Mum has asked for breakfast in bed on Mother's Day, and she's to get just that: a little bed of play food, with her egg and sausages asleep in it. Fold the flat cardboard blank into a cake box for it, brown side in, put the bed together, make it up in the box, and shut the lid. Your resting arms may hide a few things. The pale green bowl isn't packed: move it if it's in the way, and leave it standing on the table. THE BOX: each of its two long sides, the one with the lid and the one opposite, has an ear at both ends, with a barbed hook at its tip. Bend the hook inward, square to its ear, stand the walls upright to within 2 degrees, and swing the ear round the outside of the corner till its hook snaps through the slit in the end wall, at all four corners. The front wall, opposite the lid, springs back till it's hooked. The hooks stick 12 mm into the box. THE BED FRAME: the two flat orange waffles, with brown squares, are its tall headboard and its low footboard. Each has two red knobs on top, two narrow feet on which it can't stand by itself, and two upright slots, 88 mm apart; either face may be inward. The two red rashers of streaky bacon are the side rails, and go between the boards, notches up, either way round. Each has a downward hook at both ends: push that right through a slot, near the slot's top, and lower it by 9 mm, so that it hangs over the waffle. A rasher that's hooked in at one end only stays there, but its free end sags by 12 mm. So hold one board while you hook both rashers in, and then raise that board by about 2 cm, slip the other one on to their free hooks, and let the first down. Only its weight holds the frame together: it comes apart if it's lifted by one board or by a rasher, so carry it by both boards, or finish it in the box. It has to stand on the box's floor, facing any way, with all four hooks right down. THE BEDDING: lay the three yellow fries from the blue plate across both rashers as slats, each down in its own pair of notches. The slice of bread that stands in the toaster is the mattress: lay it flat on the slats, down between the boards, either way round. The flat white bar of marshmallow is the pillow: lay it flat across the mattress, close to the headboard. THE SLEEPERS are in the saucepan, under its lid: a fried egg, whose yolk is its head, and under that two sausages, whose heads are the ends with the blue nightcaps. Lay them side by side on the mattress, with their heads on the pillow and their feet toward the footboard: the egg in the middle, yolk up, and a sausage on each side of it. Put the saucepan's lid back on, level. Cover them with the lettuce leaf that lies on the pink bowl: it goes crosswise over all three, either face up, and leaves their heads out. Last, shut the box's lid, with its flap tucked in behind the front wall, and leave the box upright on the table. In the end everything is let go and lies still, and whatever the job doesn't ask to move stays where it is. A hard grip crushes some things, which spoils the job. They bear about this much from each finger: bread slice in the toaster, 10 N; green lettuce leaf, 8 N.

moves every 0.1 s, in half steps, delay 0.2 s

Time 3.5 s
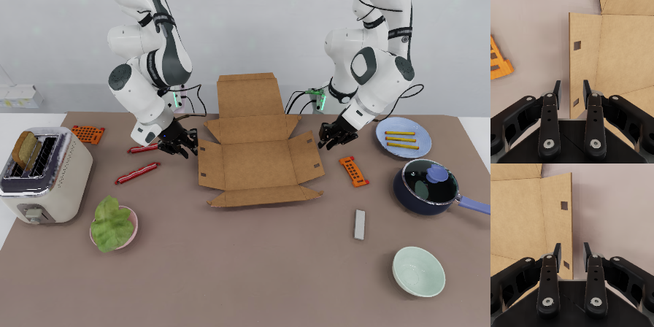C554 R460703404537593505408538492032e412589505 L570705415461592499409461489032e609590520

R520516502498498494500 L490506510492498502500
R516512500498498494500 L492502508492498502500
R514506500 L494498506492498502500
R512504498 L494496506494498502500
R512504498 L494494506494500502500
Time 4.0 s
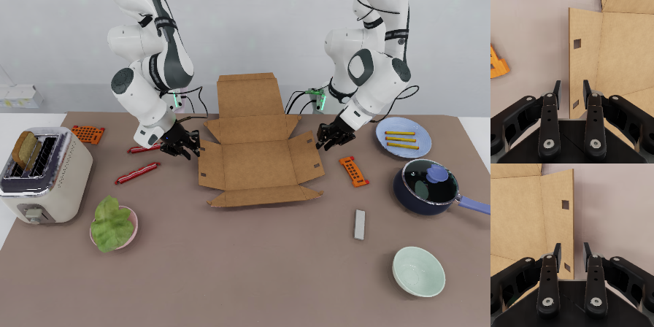C554 R461706404539592505408539491032e412589504 L569707416460592498409460489032e609590520

R512504498 L494494506494500502500
R510504500 L496494506
R508504500 L498494506
R504502500 L500496506
L500496502
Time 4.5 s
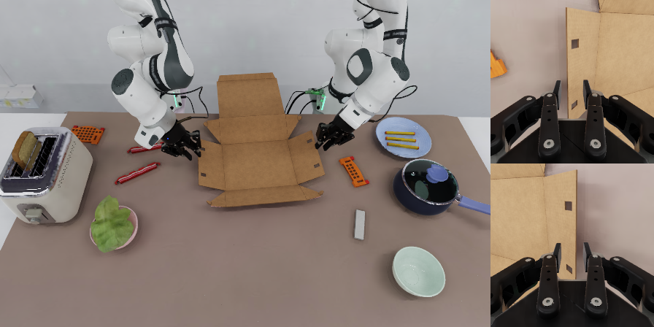C554 R463706404540592504409540491032e413589504 L568707416460591497409460490032e609590521

L500500500
hold
hold
hold
hold
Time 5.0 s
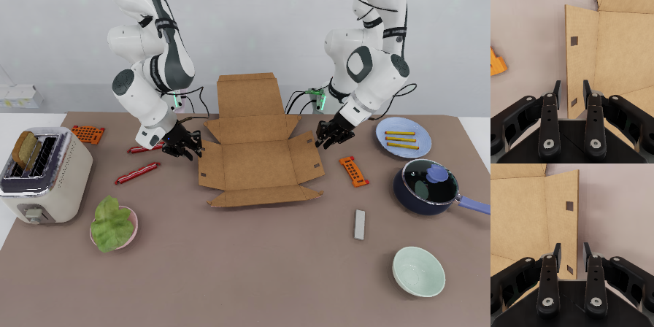C554 R463706404540591504409541490032e413589503 L568706417460591496409459490032e609590523

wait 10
L498498496
L498496496
L498496496
R508520502 L490516496
R518540504 L480538498
R526560506 L474558498
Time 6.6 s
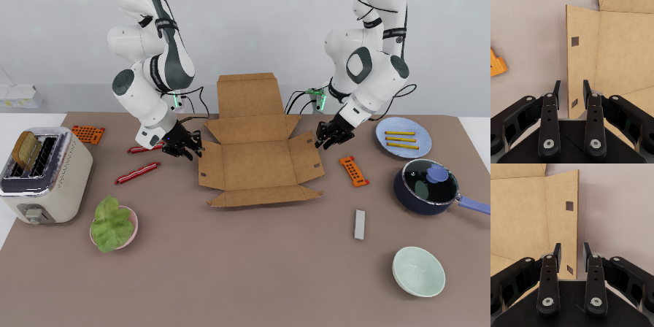C554 R463706404540591504409541490032e413590502 L568706416459591495409459490032e609590521

R532574508 L472572500
R524558506 L484558504
R516538504 L494538506
R508516500 L502516506
R504504500 L504500504
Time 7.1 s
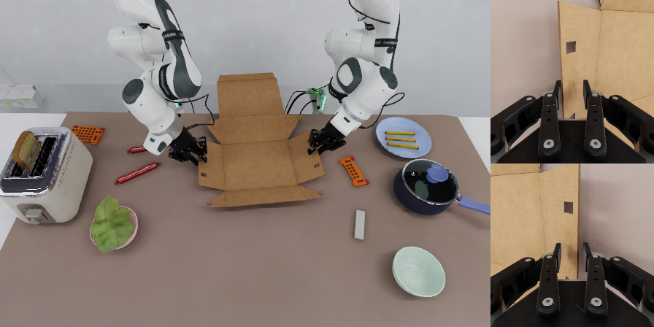C554 R467716405540591504409540491032e414590498 L563716416459591496409459490032e608590514

R520484500498500506500 L488480500498500494500
R536470502498500512500 L472464500500500488500
R550456504498500522500 L458450498502498478500
R554446506496500530500 L454442498502498470500
R562442510496500534500 L448440500504498468500
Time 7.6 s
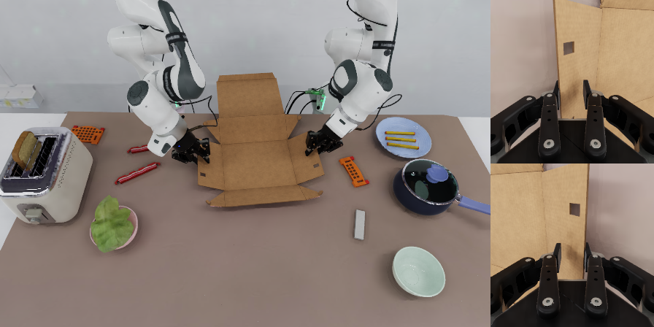C554 R469716405538592504408539490032e415591497 L561716415462592496408462491033e607590513

R570442516498500534500 L444444502506498468500
R572450518498500534500 L442454502506498468500
R570460516498502534500 L444464498506496466500
R570472512498502536500 L442478494506496466500
R570484508498502536500 L438490488506496466500
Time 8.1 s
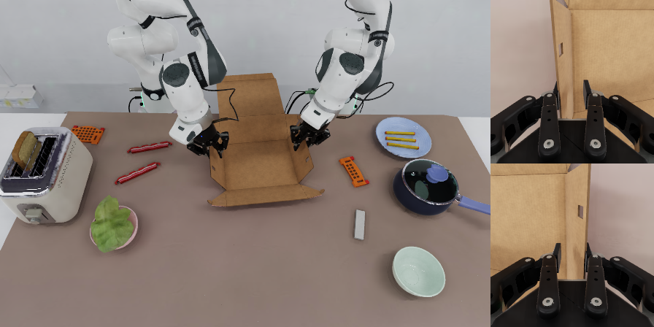C554 R480708406520598501403520488032e417591499 L549707415480598497403479491033e604590514

R538494498500504526500 L468498486506496474500
R504500488502504516500 L498500486506496480500
R488482482502504508500 L524500486504496486500
R486464482500502508500 L536498490502494488500
R486450484500502508500 L542496494502494486500
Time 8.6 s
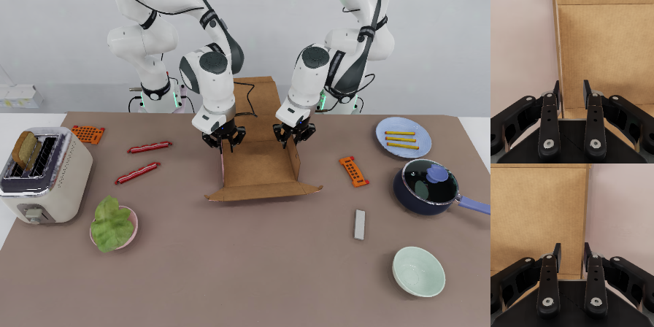C554 R488705409506600501401506488032e420591498 L541705415494600499401494491033e601590509

R484458488500502508500 L540494496502496488500
R480458490498502508500 L534494496500496488500
R478462494498502508500 L530492496500496490500
R476460496498502508500 L528492496500496490500
R476460496498502508500 L528492496500496490500
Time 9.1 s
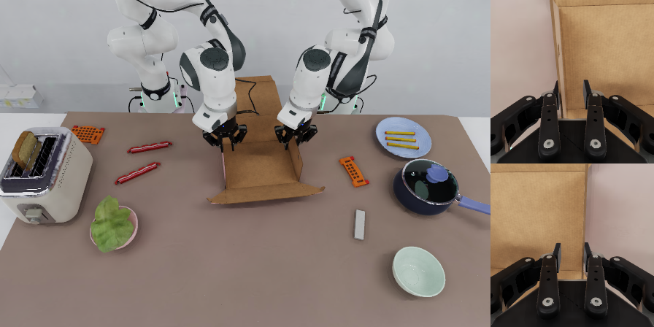C554 R489700408506600501401506488032e420591498 L543706415495600500401495491033e601590508

R476458496498502506500 L528492496500496490500
R476460498498502506500 L524494498500496490500
R476462498498502506500 L518494500500496494500
R474468500500502506500 L510496502
R474474500500502506500 L504498502
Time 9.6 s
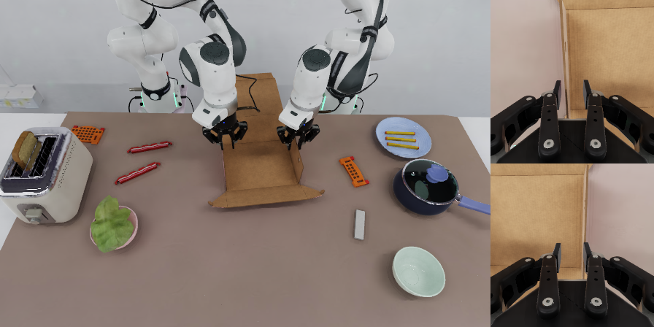C554 R489696407506600500401506488032e419591499 L546705414499600500401499490033e601590508

R474478500500502506500 L502498502
R476482500500502506500 L502498502498500500468
R476482500500502506500 L502498502498500500468
R476482500500502506500 L502500502500500500469
R478484500500502506500 L502502504500500500485
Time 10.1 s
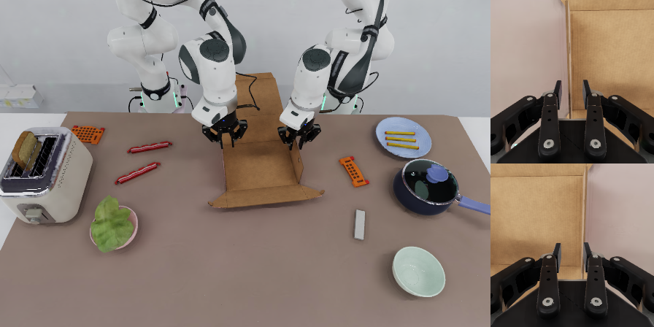C554 R489695407506600500401506488032e419591500 L546705414500600500401500489024e601590508

R484488498 L500502504
R490494498 L500502504
R494500498 L500502504
R498504498 L500502504
R498504498 L500504504
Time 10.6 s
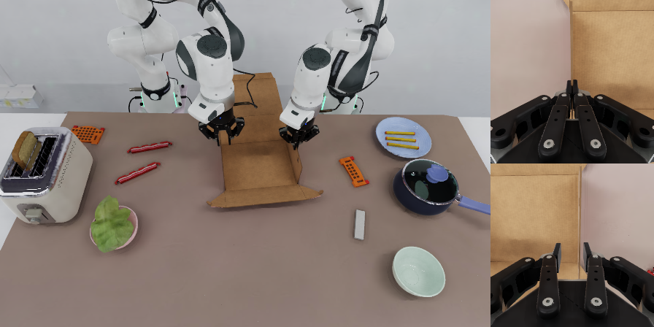C554 R486692407504600501401504489032e418590501 L546704414500600500401500489004e601590509

R500504498 L500502504
R502504500 L500502502
R502504500 L500502502
R502504500
R502504500
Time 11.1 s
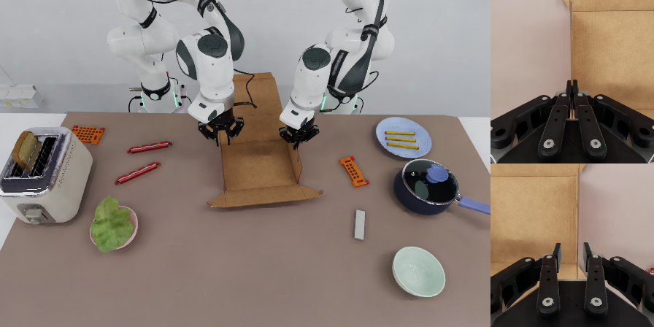C554 R486692407503600500401503489032e418590501 L546704414500600500401500489004e601590509

R502504500
R504504500
R504504500
R504504500
R504504500
R504504500
R504504500
R504504500
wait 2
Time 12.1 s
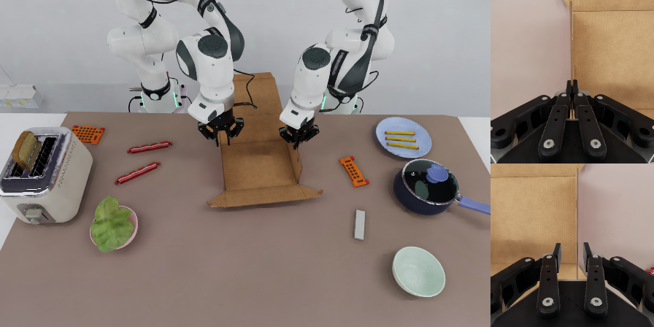C554 R486693407503600501401503489032e419590501 L546704414500600500401500489004e601590509

hold
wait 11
R502488490516498498500 L498500482500518500497
R506476480530496496500 L494498464500534500497
R508466472546494494500 L490496446500548500497
R512462462554492490500 L484494430500554500497
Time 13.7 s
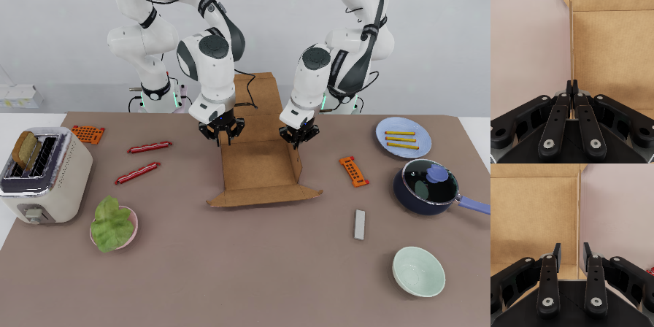C554 R486691407502600504401502489032e419592497 L546704414500600500400500494004e601591508

R518464458560490486500 L478494416500558500497
R524464458562490484500 L472494408500558500497
R526458444544486476500 L470496412500554498497
R528452430526484466500 L470496418502550498497
R524446430512484462500 L474496426502544498497
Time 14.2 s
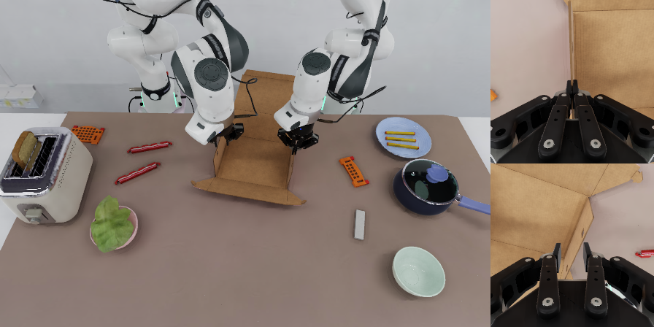C554 R485685401501595530401505488032e422597481 L544704407499600499403499524004e601591503

R514442430500478460468 L472496426502548496497
R508440428492474458468 L468494426500552496497
R508452454494478466469 L476494438502540496497
R506462454490476464484 L468496440502542496497
R506470450486472462500 L462494438502548494497
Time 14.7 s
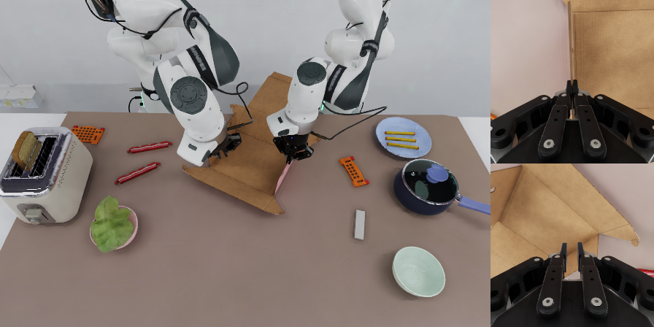C554 R486678384515594531405522477001e421604469 L539704397498600499415498553004e599594492

R500476444482466458500 L452494434500554494497
R494478442480464456500 L446496432500558496497
R492482444478464456500 L440498434502558496497
R490486448478464456500 L440498436502558496497
R490490454476462456500 L438498438500558496497
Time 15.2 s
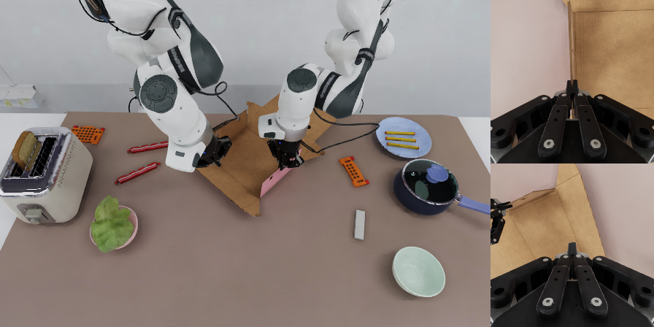C554 R483675373527594523417534457000e418604467 L532704391498600499435499576004e598597483

R490496460476462458500 L438498440500558496497
R488500466476462458500 L436498444500558494497
R486502470474464458500 L436498446500558494497
R486504472472464458500 L434498450500558494497
R484504474472464460500 L434498454500558496497
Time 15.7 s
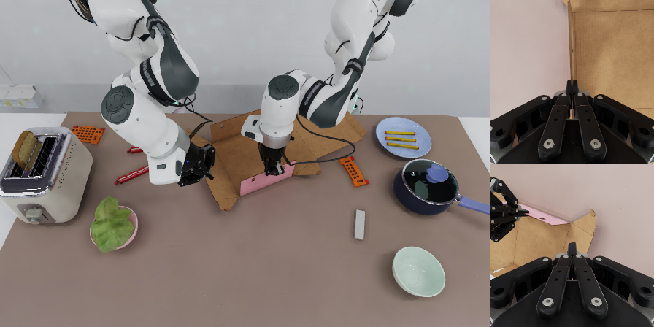C554 R479676363540590517435541436000e414605466 L521704386498600500463499593004e595601475

R484506478472466460500 L434500458500558496497
R486508478470466460500 L436500460498558496497
R486510478468468460500 L436500466498556496497
R484512478468468460500 L436500468498556496497
R486512480466468460500 L438500474498556496497
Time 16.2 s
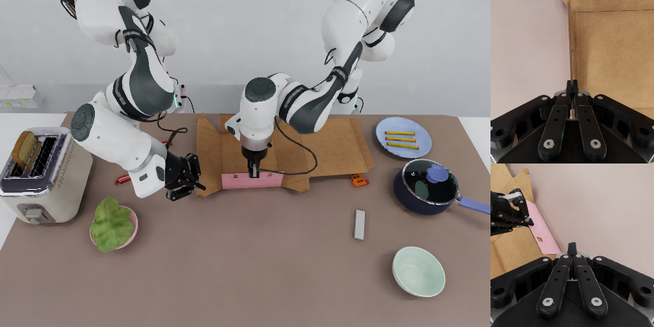C554 R474679356556582511461537416000e409606464 L507704385498600501503499600004e590607467

R486514480466470460500 L438502476498556496497
R488516482464470460500 L440502482498556496497
R490518484464472460500 L440502484498556496497
R492522486464474458500 L442502488498556496497
R494524488464474458500 L444502492498556496497
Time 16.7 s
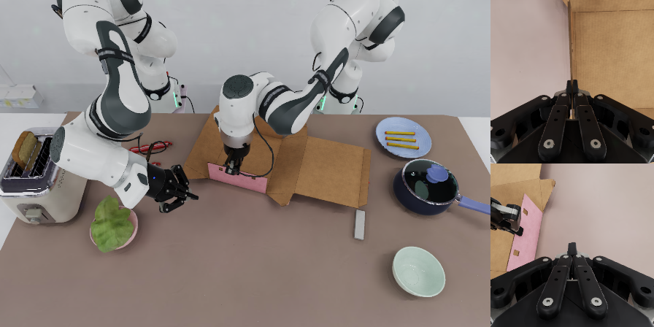C554 R470683351568573508484526405000e404608461 L496704387498600501535500594004e586612463

R496528490462476458500 L448504496496556496497
R498532490460476460500 L450504498496554496497
R502518494470484468500 L454504502496554496497
R504502496482492478500 L456504504498554496497
R508486498490498484500 L460504508498556496497
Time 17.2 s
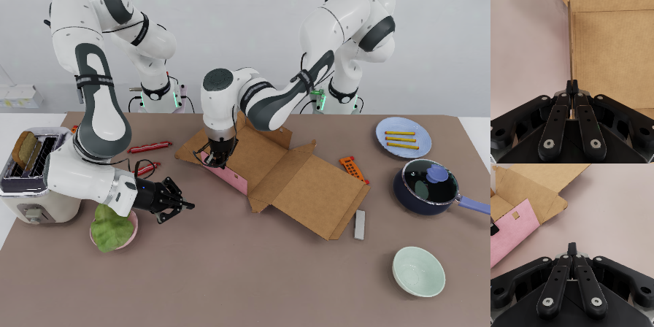C554 R467693349581558508506505400000e397613457 L484704394498600501569500572004e582615462

R510476498492500488500 L462504510498556496497
R510472498492502488500 L466504512496556496497
R508474498492502488500 L468504514496554496497
R502480500494502492500 L480504500496538496497
R498490504 L488506500498534496497
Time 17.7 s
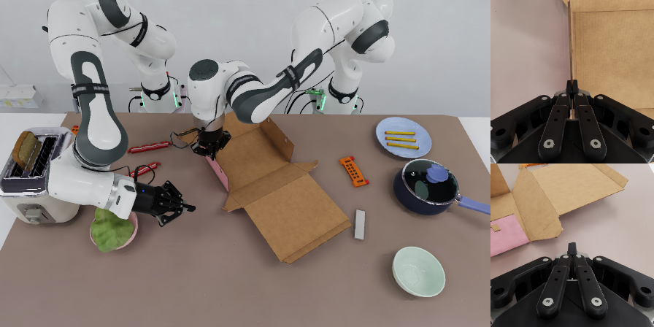C554 R468692348583555507507502400000e396614455 L476703402498600501590501543004e579616462

R498496506 L492508498498532496497
R500500508 L494510500496534496497
R500502508 L498512494496524496497
R500500508 L500512492496520496497
R498498506 L502510490496518498497
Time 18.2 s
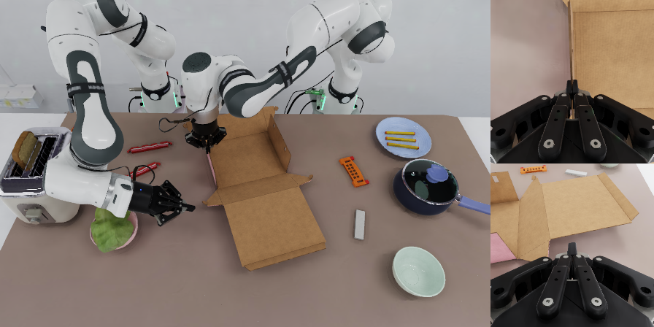C554 R468691348585553506507500400000e395614456 L473703408499600502597501523004e578616463

L502510488496520498497
L502508488496520498497
L502508488496520498497
L502508488496518498497
L504506482496512498497
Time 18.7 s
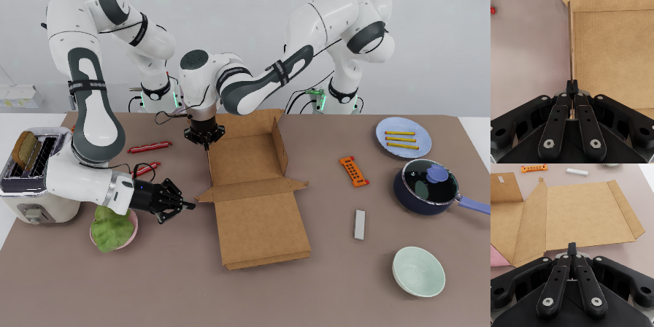C554 R468691349584553506507500400000e395613457 L472704411500600502599500512004e578616463

L506506476496508498497
L508506472496504500497
L508506470
L508506470
L508506470
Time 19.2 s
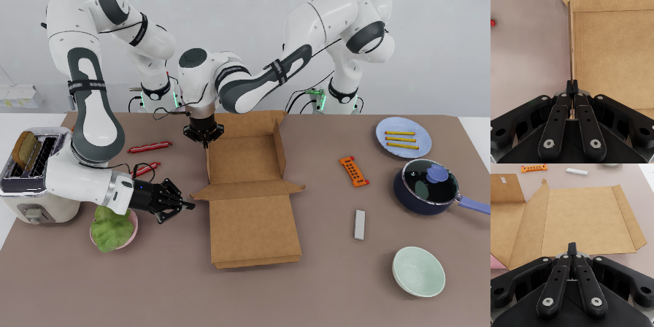C554 R468691349584553506507500400000e395613457 L471704413500600502600500507004e578616463

L506506474
L500506482
L496504490
L492502496
L492502498
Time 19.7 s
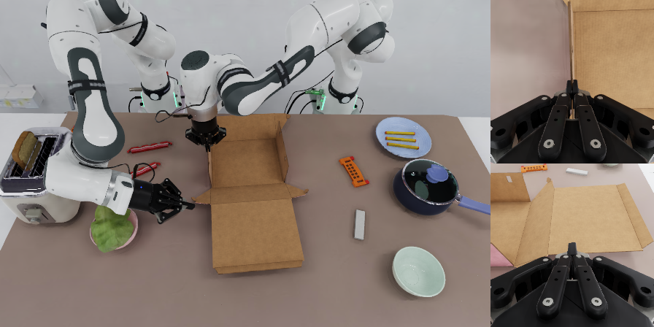C554 R468691349584553506507500400000e395613457 L473704410500600501600500506004e579616462

L492502498
L494502498
L494502498
L494502498
L494502500
L496502500
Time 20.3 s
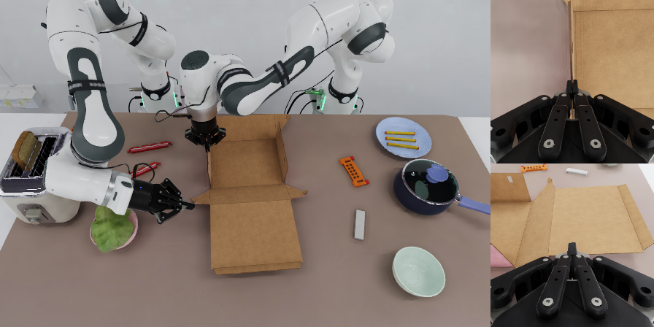C554 R468691349584553506507500400000e395613457 L473704409500600500600500506004e579616462

L496502502
hold
hold
hold
hold
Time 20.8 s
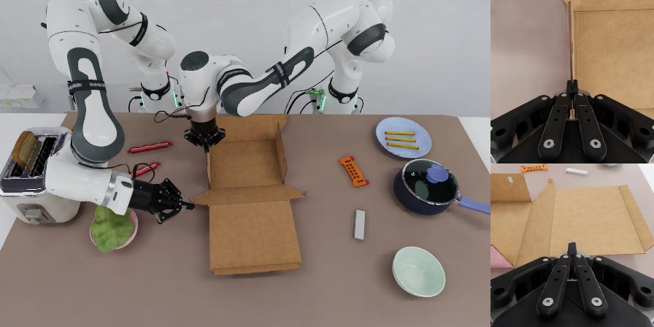C554 R468691349584553506507500400000e395613457 L472704409499600500600501506004e579617462

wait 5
R498530496 L502502502500500498526
R494560496 L502502502500500498526
R492578496 L504502502500500498526
R498594496 L506478498498500498514
R506600498498498500500 L508452492
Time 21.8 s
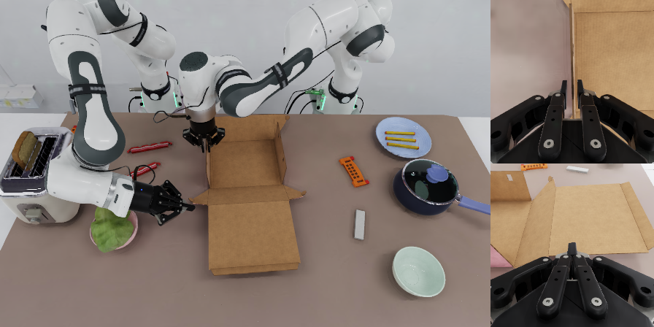C554 R467696349585553506507501400000e395615455 L471706410500600502600500505028e578617462

R514598498 L508432492
R512568500 L520418492490498498500
R506536498 L532408494484498496500
R500510496 L562428488476496494500
R496496494 L592450480468494492500
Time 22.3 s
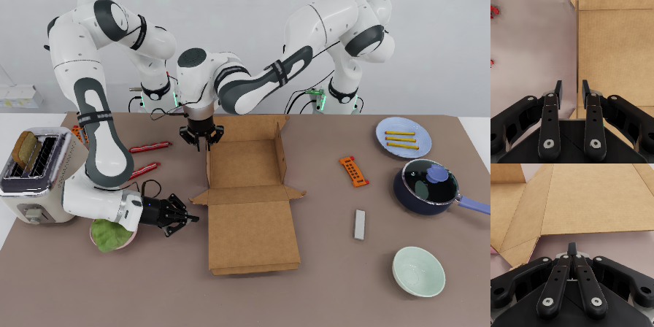C554 R469713350585552507508502400000e394621450 L470699408498600499600502506030e579616463

R496492494 L608476478468492490500
R496494496 L616506476468492490500
R496496498 L618526474468494490500
L616536474470494492500
R498500504 L610546474472494494500
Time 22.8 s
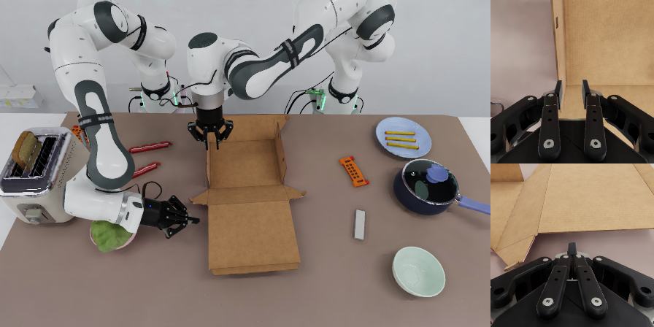C554 R469712348585552506507501400000e394622449 L481696402501599483600501508030e584608469

R500500506 L604552474472494494500
R498500506 L596550478474496494500
R498500506 L578534488480496496500
R498500506 L562528490482498496540
R498500506 L552522488482498498540
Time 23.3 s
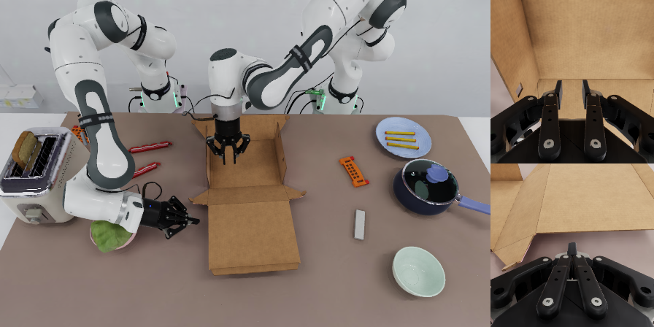C554 R469712348585552506507500400000e394622449 L493708397502596471600500509030e589604472

R498502506 L546520488484498498540
R500502506 L542518492486498498540
R500502506 L538512492488498498532
R500502506 L532510494488498498520
L528508494490498498508
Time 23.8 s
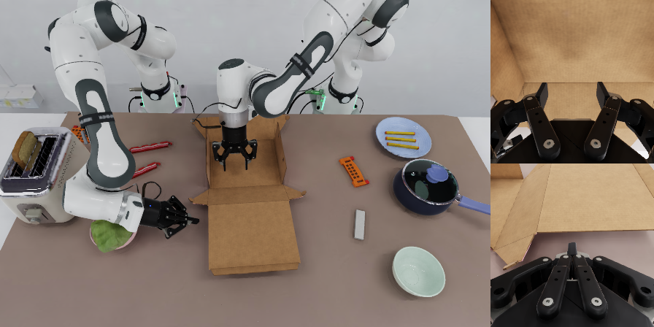C554 R469712348585553506508499400000e394622449 L497714394503594465600500508080e589604472

L526508496490496500500
L526510494492496500500
L524510494492498500500
L522506496494498500500
L520502498
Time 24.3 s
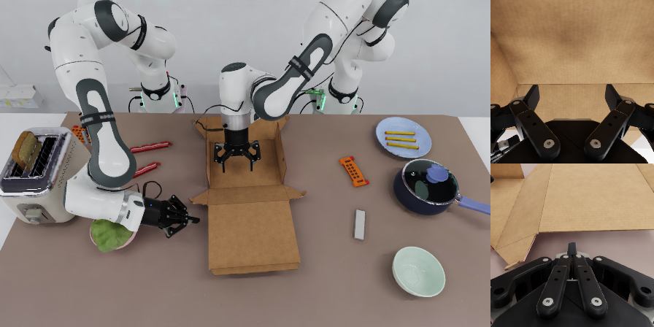C554 R469712349584553507508500400000e394622449 L498716393503592462600500507088e589604472

L520498500
L520496500
L520496500
L518496500
L516492500
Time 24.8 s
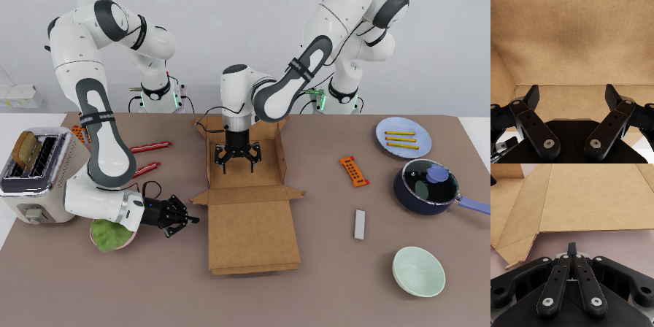C554 R469712349584553506508500400000e394621450 L499717393503592461600500507088e589605472

L514488500
L510488502
L506490502
L504496502
hold
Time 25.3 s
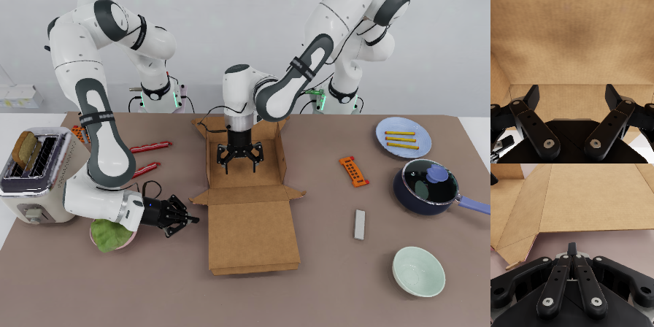C554 R469712349584553506508500400000e394621450 L501716393503591460600500508088e590604473

L500504500
L498504498
L498504498
L496504498
L496504500
L496504500
L496504500
L496504500
L496504500
L496504500
L496504500
L496502500
hold
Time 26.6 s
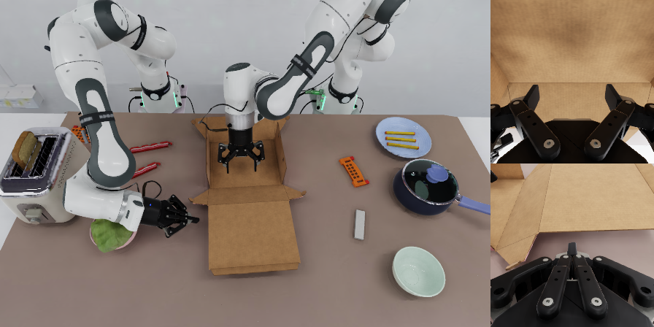C554 R469712349584553506508500400000e394621450 L502716393503591459600500508088e590603474

hold
L496498498
L496498498
R510506500 L498524486
R520514500 L498548476
R530520500 L498554472
R538526498 L496550474
R542530496 L494540478
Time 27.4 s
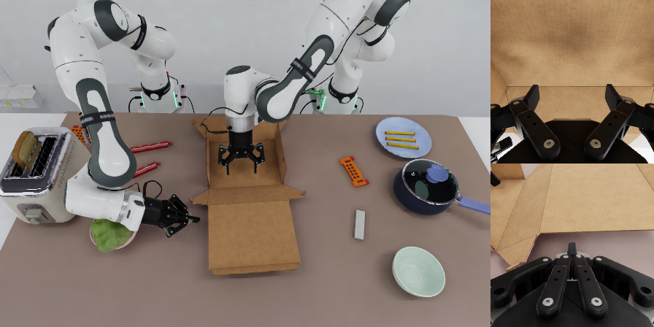C554 R469712349584553507508500400000e394621450 L502719392503592460600500508088e590604472

R544532494 L494528482
R544532494 L494522486
R544532492 L494522488494500498500
R532524490 L496530492
R522518490 L496540494
